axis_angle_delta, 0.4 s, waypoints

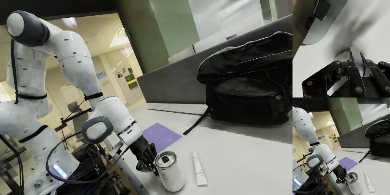R 319 -314 53, 11 -22 -97, 84 55 -3, 14. Camera 191 -698 419, 47 86 -19, 77 -51 -38

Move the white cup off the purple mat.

position: 0.8 0.2 -0.7; rotation: 0.10 -0.99 -0.11 1.6; gripper: 0.0
